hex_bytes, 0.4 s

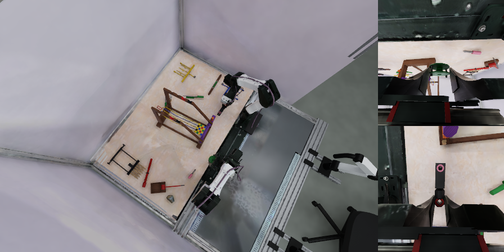R 269 1225 513, -39 71 -58, -82 1 57, 25. L 162 1191 117, -22 97 13, -58 -2 -81, 54. Camera 1298, 1 96 28, 100 -1 0

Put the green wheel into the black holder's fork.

98F6D784E8A77C477EFFF8A67466CF8A4809A32DB1
